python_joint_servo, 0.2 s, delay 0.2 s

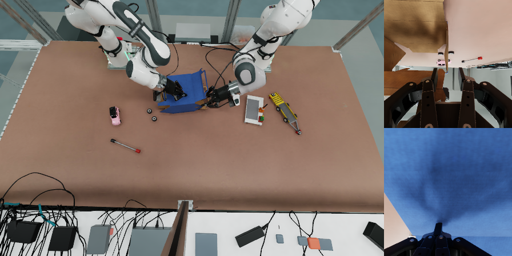R joints 14 20 36 -128 67 159 67, 363 -18 141, -9 64 -77, -99 -14 0, 0. L joints -1 18 -36 -135 -113 147 -28, 403 89 131, 12 -83 -54, 99 16 -2, 40. Camera 839 28 932, -32 0 -95, -2 100 1
right.servo_j([0.246, 0.346, 0.624, -2.226, 1.163, 2.775, 1.165])
right.gripper.move(0.000)
left.servo_j([-0.011, 0.318, -0.635, -2.364, -1.966, 2.572, -0.497])
left.gripper.move(0.040)

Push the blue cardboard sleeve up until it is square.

right.servo_j([0.243, 0.336, 0.626, -2.235, 1.162, 2.773, 1.166])
left.servo_j([0.008, 0.192, -0.660, -2.417, -1.870, 2.553, -0.659])
left.gripper.move(0.039)
